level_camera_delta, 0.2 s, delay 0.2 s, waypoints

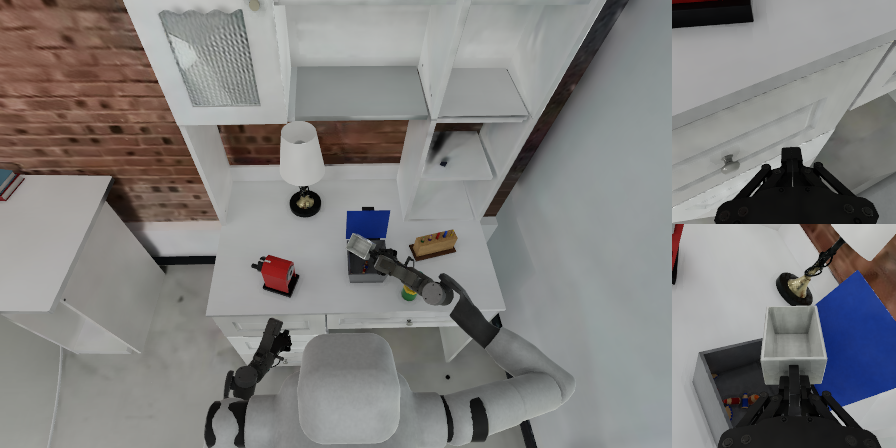R 132 1034 598, -60 36 71, 44 -59 68, 9. L -158 1253 415, 33 58 75, 91 0 -41, 0. Camera 1195, 1 82 57, 100 -1 0

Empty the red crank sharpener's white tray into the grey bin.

R459516479488493510491 L500500500500500500500
